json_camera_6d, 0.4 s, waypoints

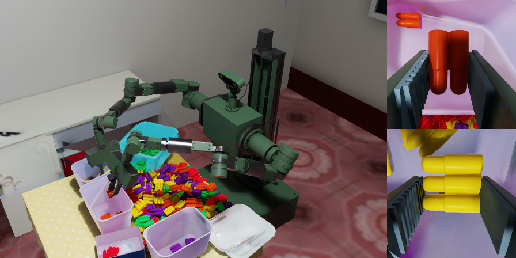R -411 209 1875, 6 85 53, 77 -37 51, 42. L -334 254 1634, -39 79 47, -63 -60 50, 28. Base. Camera 1306, 0 -83 -56
{"right": {"position": [-0.411, 0.209, 1.875], "rotation": [-0.634, -0.376, 0.676, 0.771, -0.375, 0.515], "gripper": 0.042}, "left": {"position": [-0.334, 0.254, 1.634], "rotation": [-0.673, 0.096, -0.733, -0.626, -0.602, 0.496], "gripper": 0.028}, "base": [0.000, 0.000, 0.000]}

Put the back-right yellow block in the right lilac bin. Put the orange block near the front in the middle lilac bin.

{"right": {"position": [-0.411, 0.220, 1.884], "rotation": [-0.630, -0.374, 0.681, 0.772, -0.400, 0.494], "gripper": 0.029}, "left": {"position": [-0.349, 0.265, 1.642], "rotation": [-0.689, 0.083, -0.720, -0.602, -0.618, 0.505], "gripper": 0.013}, "base": [0.000, 0.000, 0.000]}
